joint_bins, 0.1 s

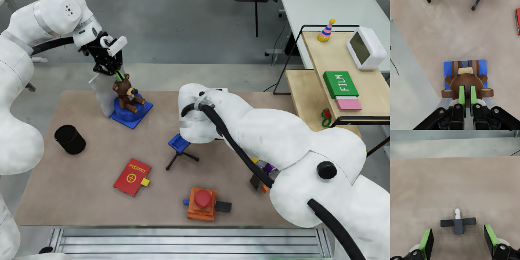R joints 42 32 2 -100 118 208 -91, 597 -78 34, 64 6 -76, 10 -100 1, 80. L joints 10 30 -16 -68 -14 88 115, 651 270 212, -21 -36 -91, -87 49 0, 9. Camera -2 3 879, 53 -2 -85, 0 -100 2

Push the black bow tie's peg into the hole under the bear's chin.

128 130 128 129 128 128 128 234 128 128 128 128 128 128 128 1
